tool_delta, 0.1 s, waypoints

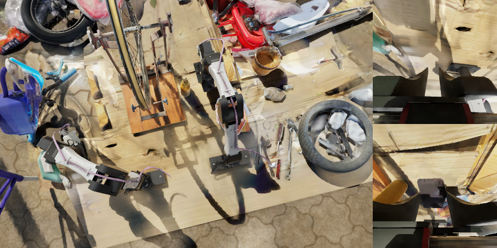R 117 1184 466, -4 98 17, 97 0 26, 71. L -468 1115 24, 0 100 -1, 92 0 40, 29. Camera 1258, 0 98 18, 100 0 0

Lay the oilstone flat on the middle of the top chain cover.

R474518489500500500459 L500500500500501501501
